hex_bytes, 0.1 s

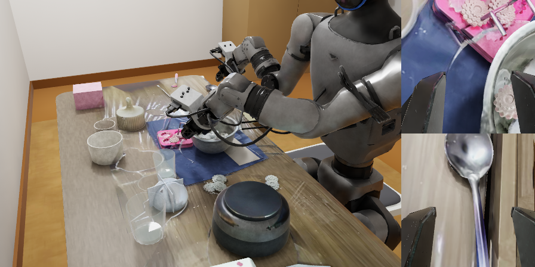R 76 431 1131, -32 68 66, 90 -1 44, 40. L -27 422 756, -40 70 59, 61 -27 74, 35. Camera 505, 0 50 87, 100 0 0

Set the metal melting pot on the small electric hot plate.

80080080080080080081B7DD8188497F87F581C962
